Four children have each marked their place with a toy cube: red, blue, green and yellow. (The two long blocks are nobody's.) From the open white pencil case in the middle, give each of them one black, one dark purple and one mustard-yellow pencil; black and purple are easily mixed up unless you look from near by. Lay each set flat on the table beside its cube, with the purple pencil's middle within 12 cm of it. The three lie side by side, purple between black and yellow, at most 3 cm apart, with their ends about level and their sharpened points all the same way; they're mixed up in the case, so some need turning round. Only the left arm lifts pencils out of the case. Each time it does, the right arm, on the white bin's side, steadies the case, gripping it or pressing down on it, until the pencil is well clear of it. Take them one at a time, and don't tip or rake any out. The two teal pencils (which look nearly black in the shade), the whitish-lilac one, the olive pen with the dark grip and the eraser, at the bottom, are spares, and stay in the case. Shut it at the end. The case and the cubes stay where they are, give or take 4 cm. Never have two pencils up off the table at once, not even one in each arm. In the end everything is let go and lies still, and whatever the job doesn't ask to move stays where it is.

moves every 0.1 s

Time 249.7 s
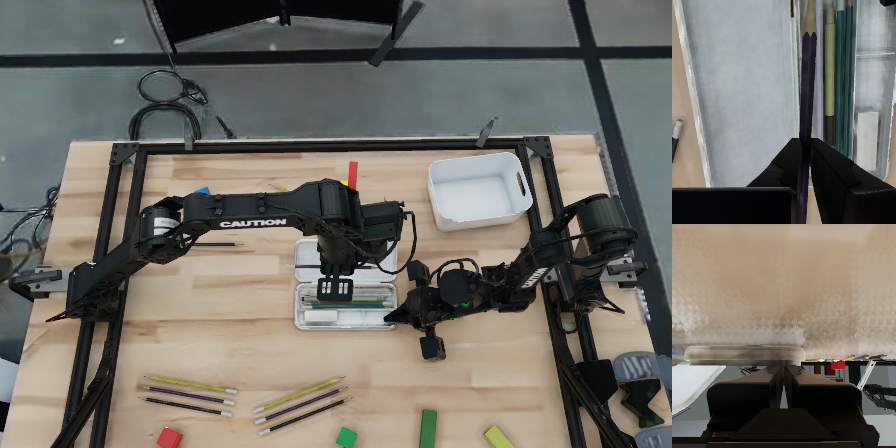C566 R525755308413549490512501401000 L503732328508600501495501400006

R503504500 L499489510499500498495
R504504501 L499488510
R503504500 L499490508500500498495
R503504500 L499494504
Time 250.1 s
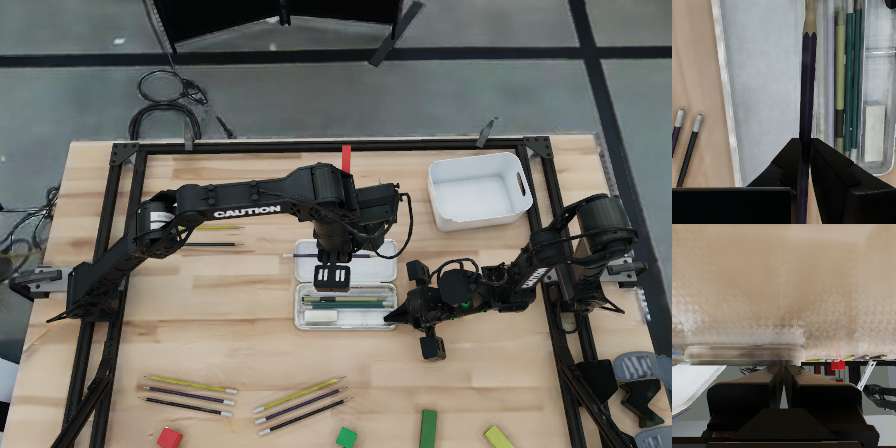C566 R525755308413549490512501401000 L502728332510600500495500400006

R503504500
R504505501
R503504501
R503504500
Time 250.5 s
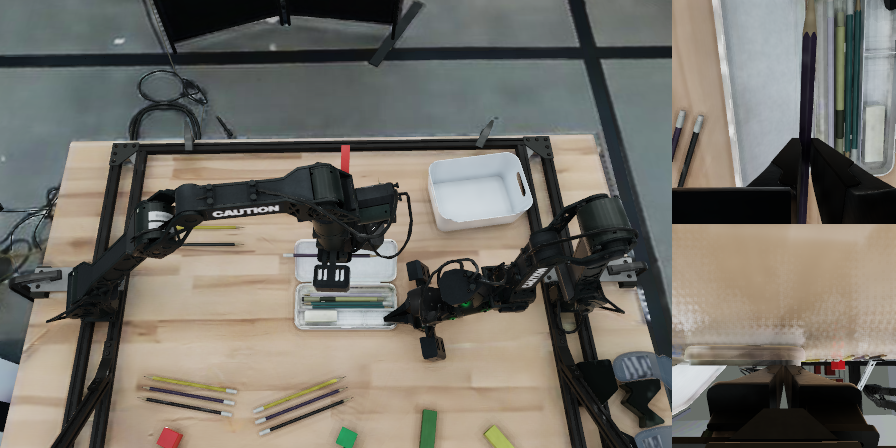C566 R525755308413549490512501401000 L502728332510599500495501400006

R503504499
R503504500
R503504500
R503504500
R503504500
R504504500
R503504500
R503504500
R503504500 L499500502
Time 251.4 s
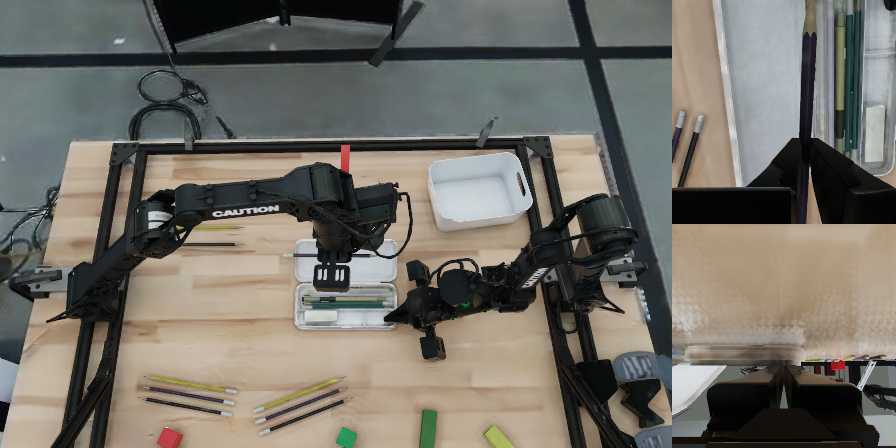C566 R525755308413549490512501401000 L502728332510599500495501400006

R503504501 L496501507
R503504501 L492502513
R504505501 L486505518500499501495
R503505499 L480506522501499502495
